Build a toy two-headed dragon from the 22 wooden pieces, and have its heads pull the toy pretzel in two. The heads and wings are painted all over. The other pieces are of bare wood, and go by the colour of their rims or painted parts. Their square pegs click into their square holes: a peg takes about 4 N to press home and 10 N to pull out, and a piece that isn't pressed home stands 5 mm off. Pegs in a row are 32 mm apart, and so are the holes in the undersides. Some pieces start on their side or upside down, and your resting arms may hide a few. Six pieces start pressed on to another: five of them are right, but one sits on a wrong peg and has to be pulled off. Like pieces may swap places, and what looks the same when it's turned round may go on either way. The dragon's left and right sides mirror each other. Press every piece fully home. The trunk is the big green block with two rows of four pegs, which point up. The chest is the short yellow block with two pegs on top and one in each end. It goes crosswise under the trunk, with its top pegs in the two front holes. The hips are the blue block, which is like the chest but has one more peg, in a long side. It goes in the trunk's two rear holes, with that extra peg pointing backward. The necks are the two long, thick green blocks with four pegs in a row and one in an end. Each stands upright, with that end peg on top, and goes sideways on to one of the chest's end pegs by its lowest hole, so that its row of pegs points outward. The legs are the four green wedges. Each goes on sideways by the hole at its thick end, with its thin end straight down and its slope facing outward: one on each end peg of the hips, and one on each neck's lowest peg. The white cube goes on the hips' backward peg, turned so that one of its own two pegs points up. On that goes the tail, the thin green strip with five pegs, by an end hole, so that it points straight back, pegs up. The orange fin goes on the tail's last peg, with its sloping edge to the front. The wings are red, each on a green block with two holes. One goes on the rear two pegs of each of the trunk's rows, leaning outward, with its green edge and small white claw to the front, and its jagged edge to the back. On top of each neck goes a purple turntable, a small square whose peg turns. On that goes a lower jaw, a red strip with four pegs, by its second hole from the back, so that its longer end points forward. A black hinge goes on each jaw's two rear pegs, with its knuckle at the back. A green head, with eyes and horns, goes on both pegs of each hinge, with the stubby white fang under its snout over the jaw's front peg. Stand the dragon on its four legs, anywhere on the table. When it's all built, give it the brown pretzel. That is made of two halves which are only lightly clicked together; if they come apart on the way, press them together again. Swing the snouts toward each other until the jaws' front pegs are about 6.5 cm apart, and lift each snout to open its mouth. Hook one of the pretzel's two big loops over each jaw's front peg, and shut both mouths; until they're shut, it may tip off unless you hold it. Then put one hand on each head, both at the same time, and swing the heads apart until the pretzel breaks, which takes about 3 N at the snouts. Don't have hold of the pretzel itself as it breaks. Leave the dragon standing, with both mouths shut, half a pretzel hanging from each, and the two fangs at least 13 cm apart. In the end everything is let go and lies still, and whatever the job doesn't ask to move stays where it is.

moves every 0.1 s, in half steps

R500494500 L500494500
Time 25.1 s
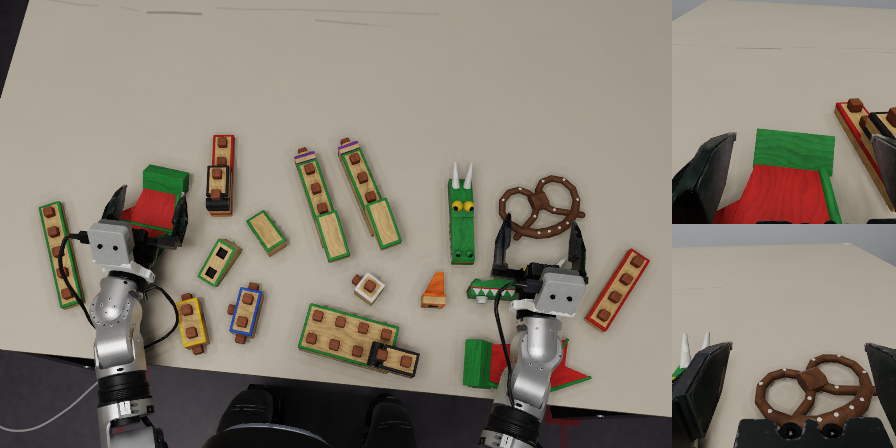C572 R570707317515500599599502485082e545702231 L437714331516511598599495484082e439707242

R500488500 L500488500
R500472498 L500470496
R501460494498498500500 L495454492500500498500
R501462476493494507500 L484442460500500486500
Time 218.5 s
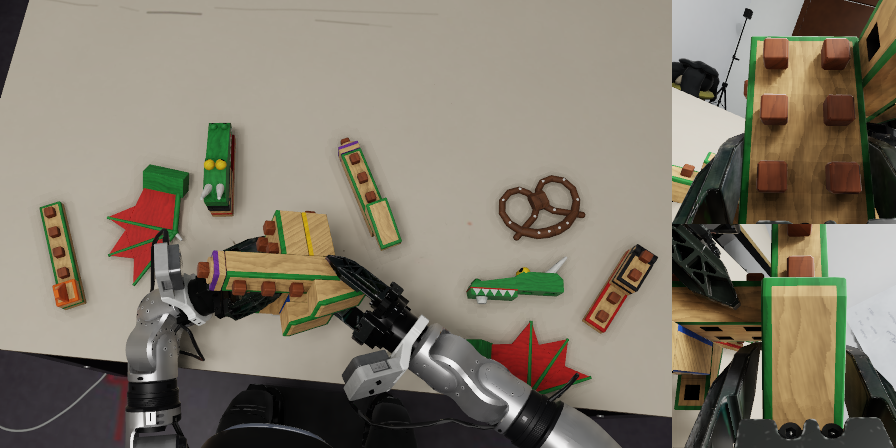C572 R496680294422498562534414539045e567676238 L485690298588464530517466408064e445709240

R503498494
R507498489
R520496476
R527492467
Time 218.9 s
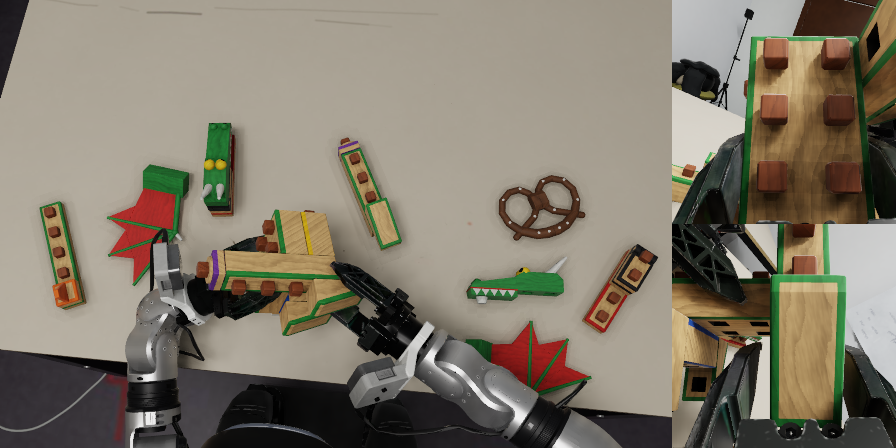C572 R498680291422499562532414539045e568674235 L485690298588464530517466408064e445709240

R534492460498500504500 L504496504502498504490
R536492458497500506500 L507490507505494510490
R539506470491502507500 L520474520514486523490
R540516482485504508500 L532460533522478536490
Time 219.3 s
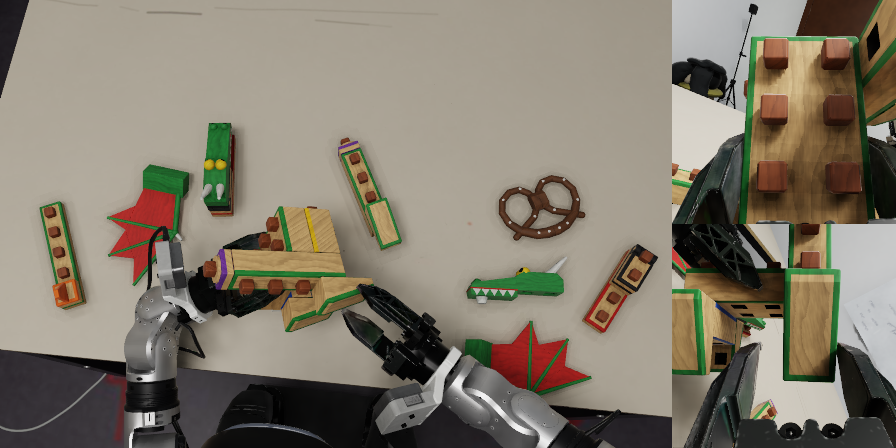C572 R506680285424499564535416540046e571666228 L486687299590469531523472407064e444709241

R536528494479504506500 L533446543529470541490
R530538497474500505500 L529442547531466541490
R520546496472496503500 L523434550534462539490
R515552492470494503500 L519430550538462536490
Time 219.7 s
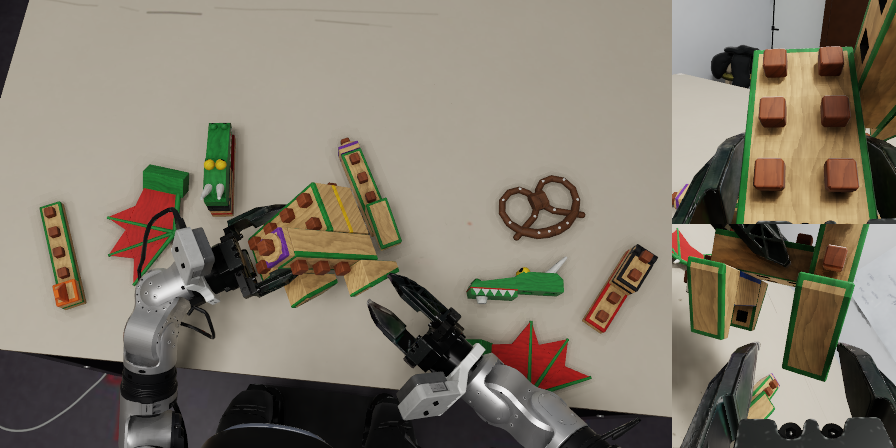C572 R513683289429501570542421544048e572664226 L492679305590487540540496409065e443705249

R511552491470496503500 L519428544540466536490
R509552491470496503500 L517426544542466536460
R505554489468494501500 L511422545546464533460
R516546502472504505500 L512426535548470533460
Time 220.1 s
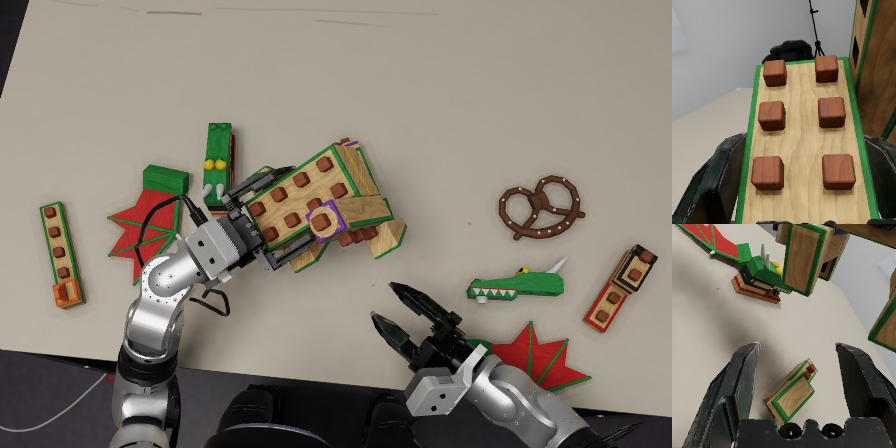C572 R514691287426512567541429557047e571666226 L495667312585494552552528419066e442699259

R526534517478512504500 L517448526540476538490
R524532516480512504500 L511446531542474538490
R524530516480512504500 L511446527544476537490
R524532518480514504500 L511450527544478537490
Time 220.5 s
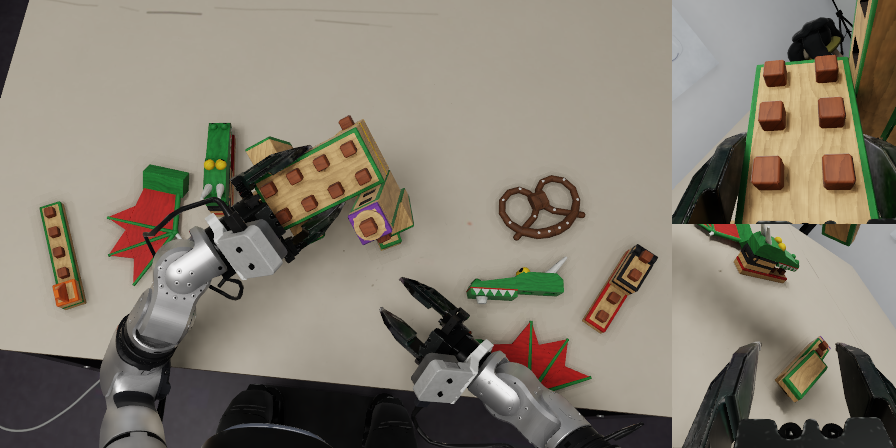C572 R518696290430517569546436562047e571667226 L499658314581499559548558435066e441690267

R524530516480514504500 L509452525546480535490
R522528516482514504500 L509452523548482535490
R522526514482514504500 L506456521548484535490
R520524514482514504500 L508454519550486535490
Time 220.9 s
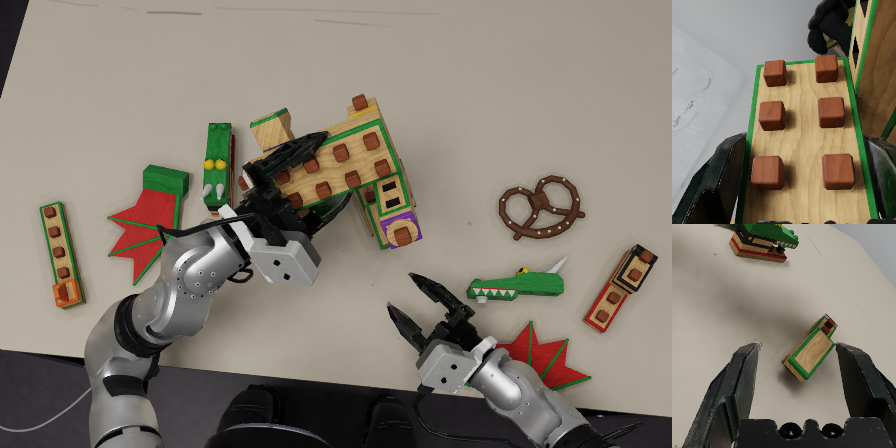C572 R520700292434522572551443564047e571668227 L503652316578501563535582455066e439682271

R519524512484516504500 L508460517550488535490
R519522512484516504500 L506462515552490535490
R519520512484518504500 L503464514552494535490
R517520510485518506500 L505464513552496535490
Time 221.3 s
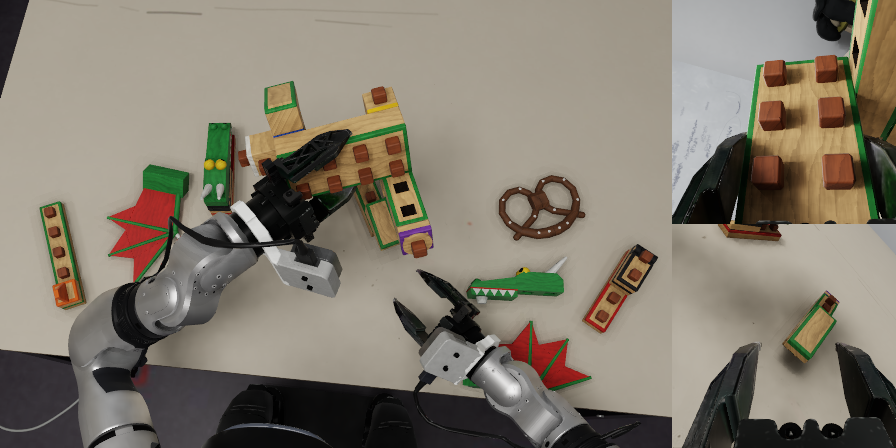C572 R523703294440527575558449564047e571669227 L506649316578502562513597479066e438675273

R515516510487518505500 L505468512552498533490
R513514509487516505500 L503472510552500533490
R511514509487518505500 L501476508552502533490
R511512509488518505500 L501474508552502533490
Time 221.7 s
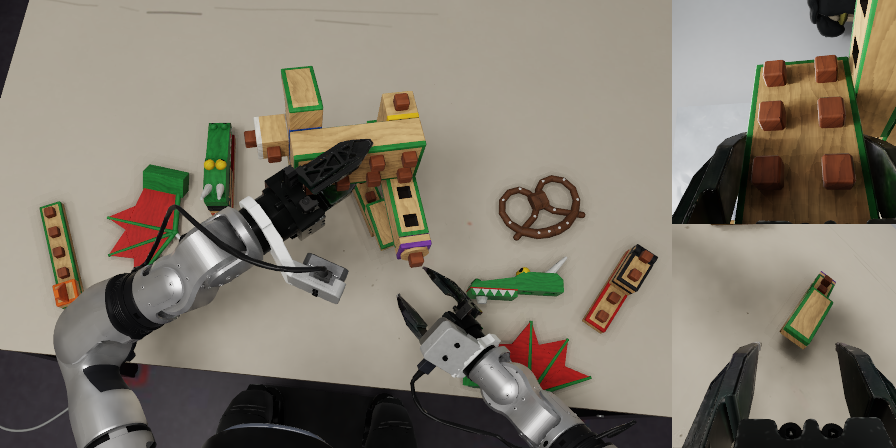C572 R525704295446530579565455562047e571669227 L509649314581505558490599506066e436670273

R511512509488518505500 L501478508550504533490
R509510507489518507500 L499480508550506533490
R507508507489520507500 L497486508548510533490
R507508507489520507500 L495488507548510531490
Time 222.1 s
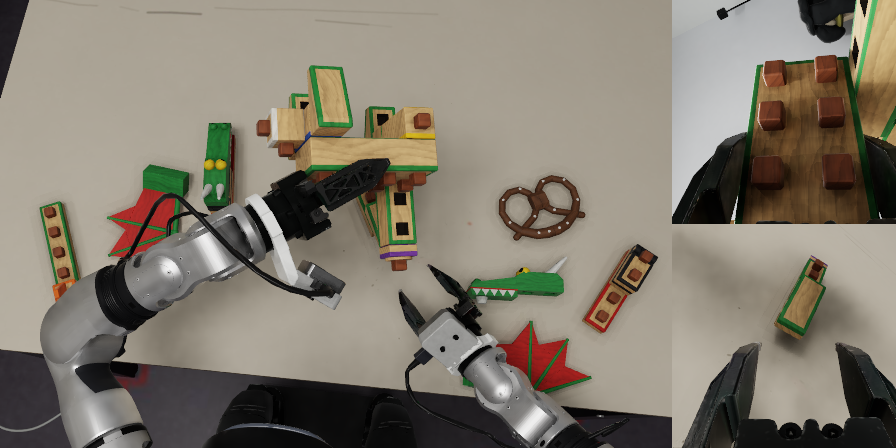C572 R526706297453533582572461557047e571669227 L511650313585511551469590532066e435665273

R507506507491520507500 L495490507546512531490
R505506508491520507500 L495492507546512533490
R503504510491520509500 L491496509546512533490
R503502510491520509500 L485500512544512534490
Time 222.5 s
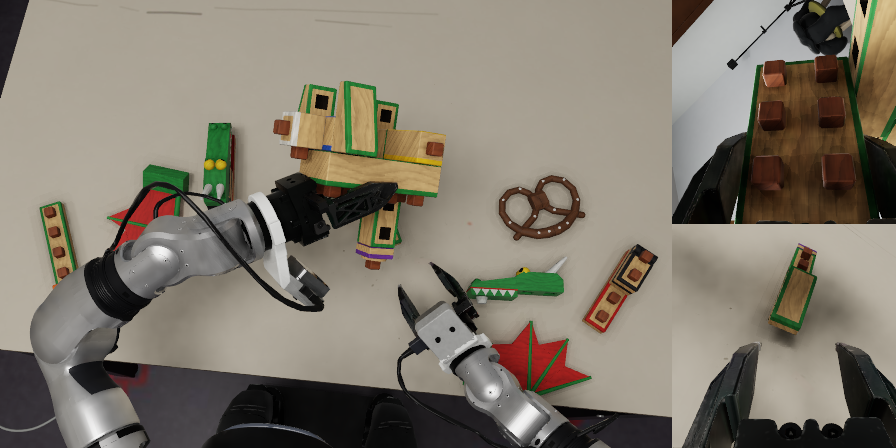C572 R526706298461535585580467550047e570671228 L512654311588520543456570556066e435661273

R503502510491520509500 L481502512542512534490
R501500510491520509500 L481500512542514534490
R499500512493518509500 L477502511540514534490
R499502512491518509500e493524507 L473504513540512536490
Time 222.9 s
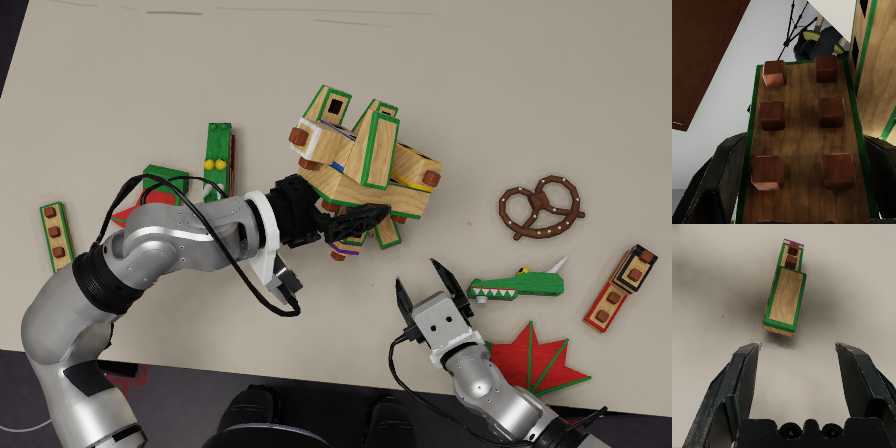C572 R526706300467537587586473543047e570672230 L510658309587531537452548574066e435657273

R498502514491518509500e491526509 L467504514540510536490
R498502516491518511500 L465502514540510536490
R496504519491516511500 L459500512540510536490
R492504523491514511500 L455498509540510538490
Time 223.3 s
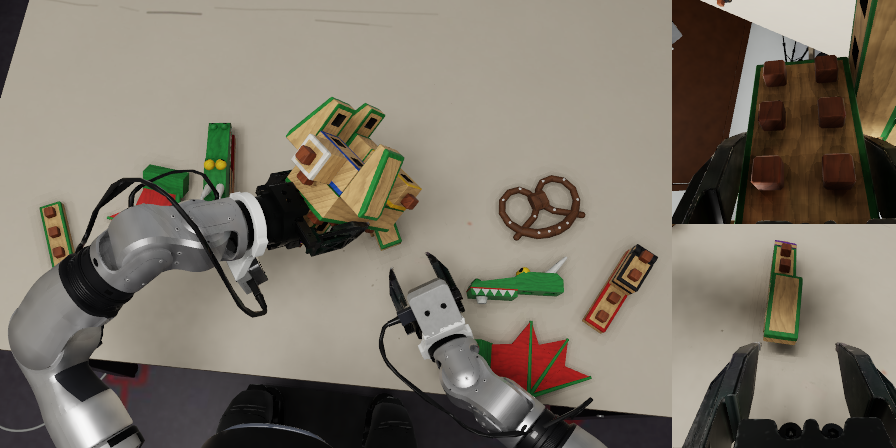C572 R524706303473539588592482536047e568677232 L504664308580548535453516587066e433653271

R493508529489512511500 L446496506540508538490
R493512531487512511500 L438494505542506538490
R490518539483508514500 L424488502542504538490
R485522546481504514500 L413482497544500539490
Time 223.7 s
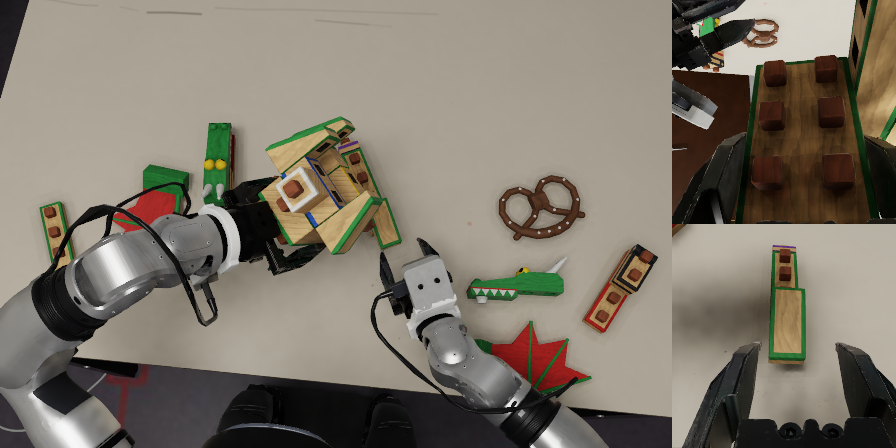C572 R521707309474542587594492532047e565681238 L493668305569561539460487591066e428650267

R483530552479500514500 L409474492544496534490
R482540554477496513500 L408470488541494530490
R490540537483498508500 L443466496530494515490
R498534520490500503500 L479464508521496504490
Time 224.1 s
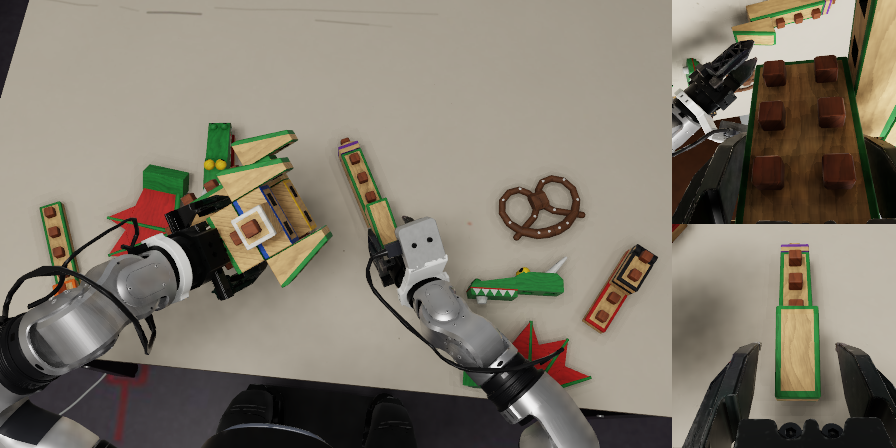C572 R518712317470549582594502534047e560683245 L479668301556567549464466587065e421648259

R503520506 L501468514513498495490
R500506504 L500468518513496493490
L500466520513496491490
L498466520513496491490
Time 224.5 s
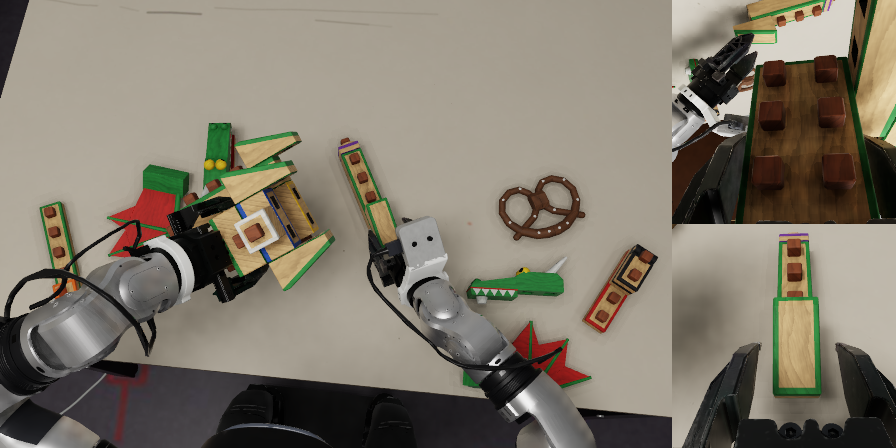C572 R518714317470550581594503534047e560684246 L479667301556566550464464586065e421647259

L498472518509496493490
L499482510506498495490
L500492504
hold
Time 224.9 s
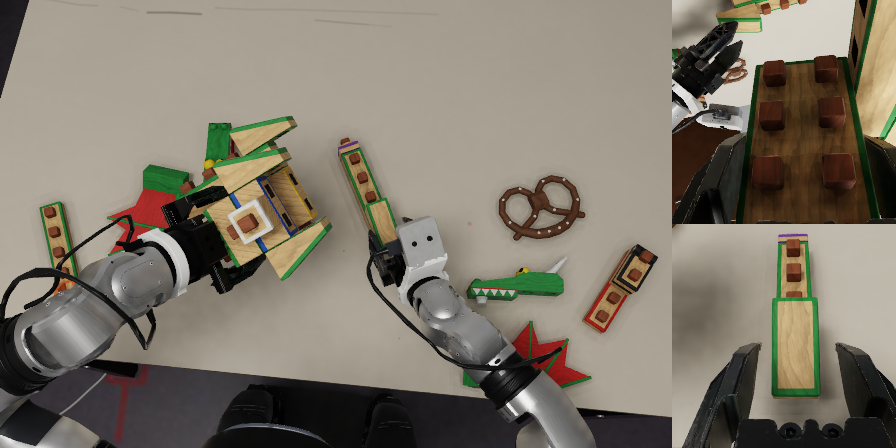C572 R518714317470550581594502534047e559684246 L479664303557563553462463585065e421647259

hold
hold
hold
R497512506
R493526513
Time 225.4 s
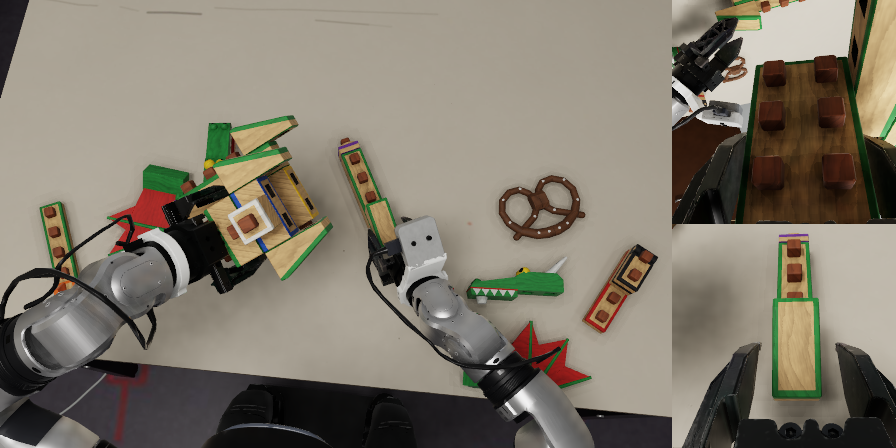C572 R518715318469550581594503534047e559684246 L479664303557562553462462585065e421647258

R494528515
R499522512
R499524512
R497528512
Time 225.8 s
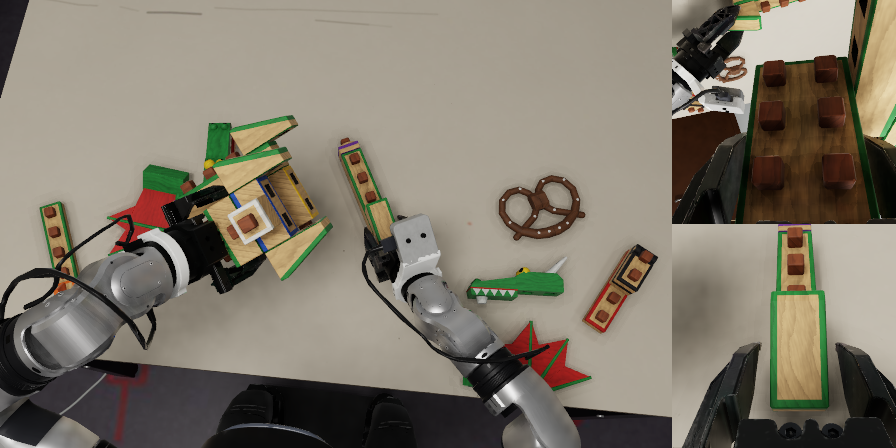C572 R517719320470550581594503534047e556686247 L479664303557562553462462585065e421647258

R495528513
R499520510
R499516508
R499514506
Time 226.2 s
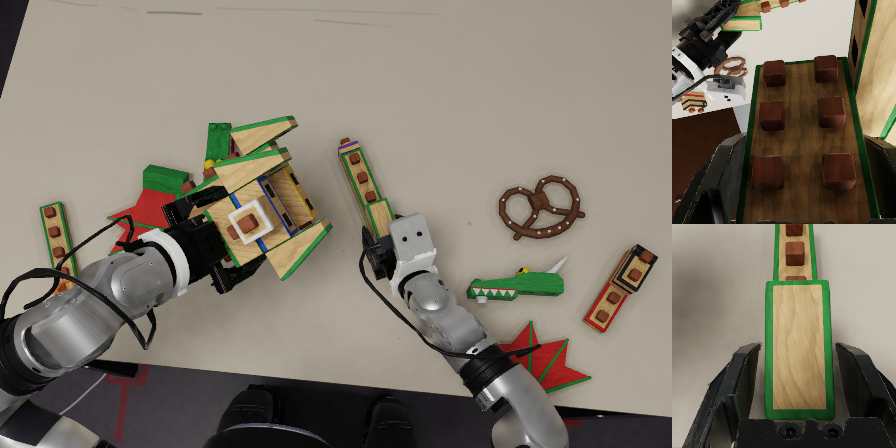C572 R517723321470550581594502533047e554688248 L479664303557562553462462585065e421647258

R497514506
R497512506
R497510506
R496510504
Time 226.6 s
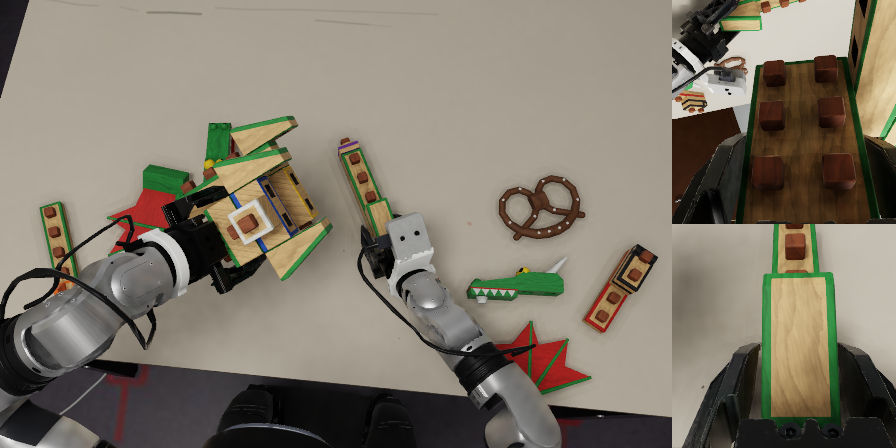C572 R516726322470550581594502533047e552689249 L479664303557562553462462585065e421647258

R498506502
hold
R498500500502498500460
R498500500502498500460
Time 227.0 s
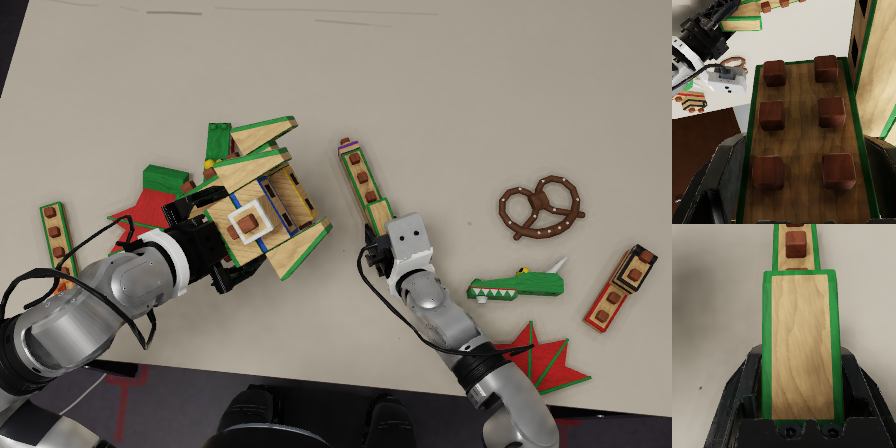C572 R516726323470549582594502534032e552689249 L479664303557562553462462585065e421647258

R498500500500498500468
R498500500500500500470
R500500498500500500470
R500500500500500500470
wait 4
R500494498
R500488500
R498470498
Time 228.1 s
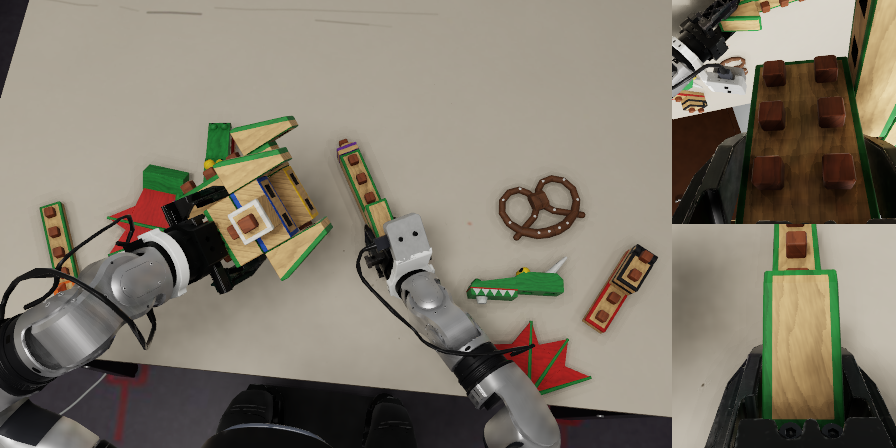C572 R516726322469550581594501535032e552689249 L479664303557562553462462585065e421647258

R500454500502498500490
R499442488517486494490 L508500501498506496490
R495438476529474487490 L514502500495510492490
R492444465540462480490 L518500502495514488490
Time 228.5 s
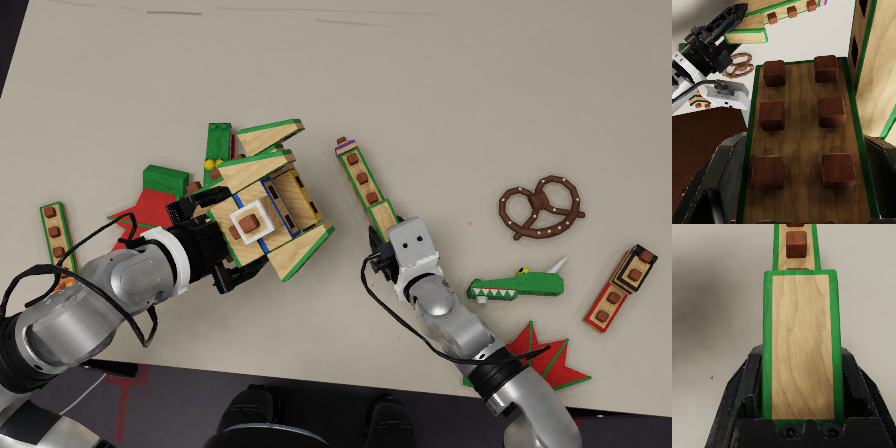C572 R517718319465545582590492543032e557686246 L481664303561562550465465587065e421648259

R486450459546456475490 L520500502495514487490
R485458455548456475490 L522500502495514487490
R487458453548456475490 L523500504495514488490
R487460451548456475490 L523498504495512490490
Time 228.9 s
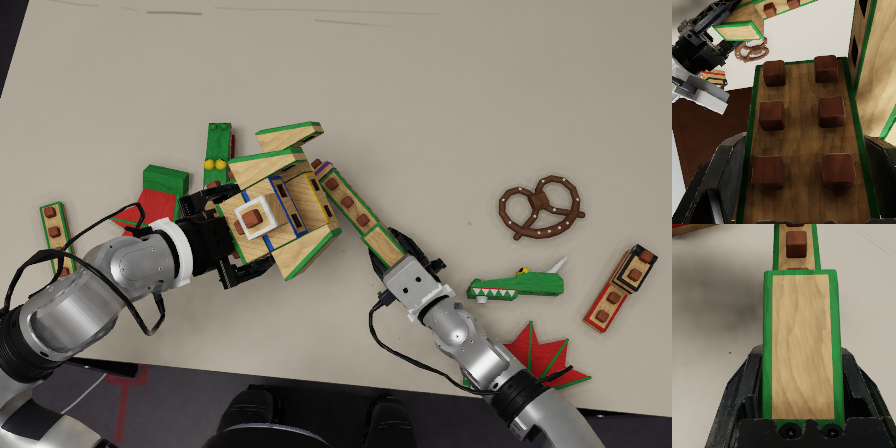C572 R516713313452533581576470557032e562683241 L484665303568559543469470590065e421649259

R486460449550456475490 L523498504495512490490e507494505
R486458445550456475490 L523500506495508492490e507492505
R486458441550456475490 L523502506495504492490
R485454435549458473490 L525502505493500495490
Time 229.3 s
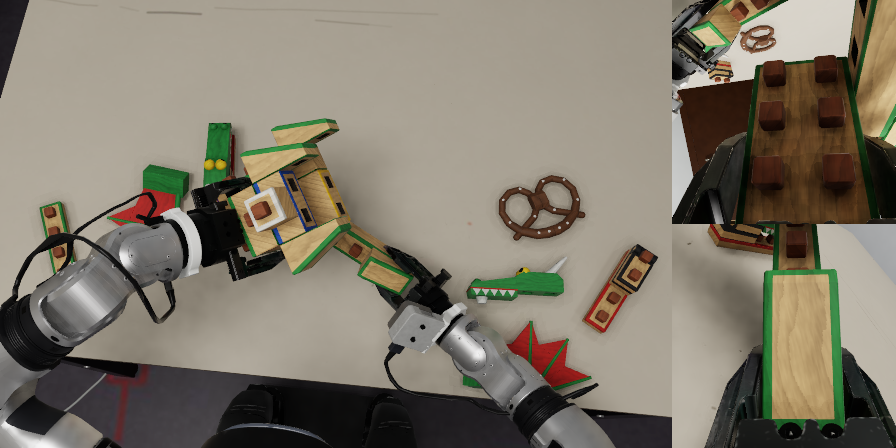C572 R514706303434519573550439561032e566678236 L487665305572557539472473592065e423649261

R483452431552460474490 L525498507496496496490
R483444431553464472490 L525498509496488500490
R481434436554466474490 L521500510494482505490
R484430447554468474490 L520502502492486505490
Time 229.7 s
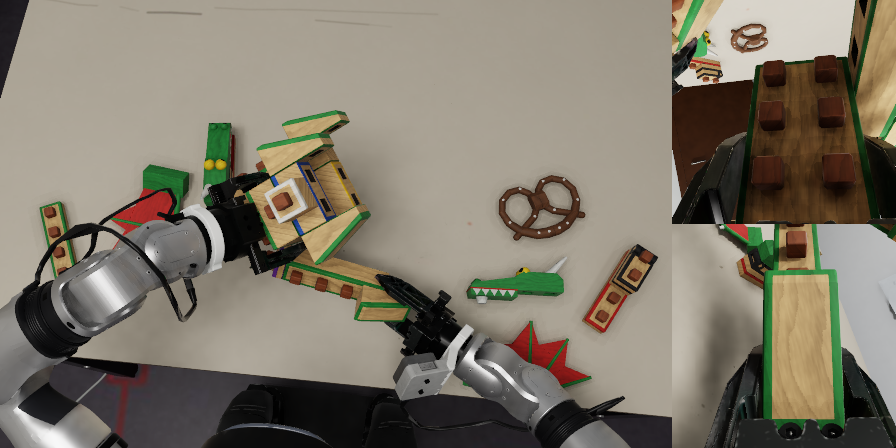C572 R511697292422512561525415547032e570672233 L491665306569558543466474590065e426648265

R486432459554468474490 L518504498490490503490
R491436473554466476490 L517506494488498499490
R494440483554464476490e502484504 L519504488485504496490
R499446492552464476490e498494514 L519504486485510492490
